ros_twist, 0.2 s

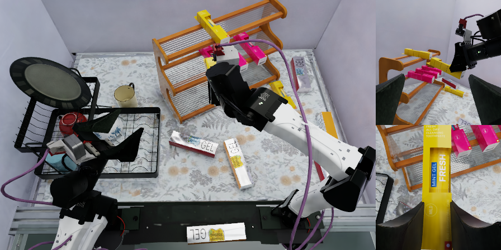R 320 -56 301, 88 14 -46, 16 -99 0, 31. L 168 187 362, 64 -51 58, -69 -71 13, 91. Camera -183 23 941, 50 1 -86, -1 -100 -2

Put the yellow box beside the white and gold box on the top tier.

right_twist: {linear: {x: 0.045, y: 0.082, z: 0.099}, angular: {x: 0.00, y: -0.10, z: 0.62}}
right_gripper: {position: 0.024}
left_twist: {linear: {x: 0.000, y: 0.000, z: 0.000}, angular: {x: 0.00, y: 0.00, z: 0.00}}
left_gripper: {position: 0.091}
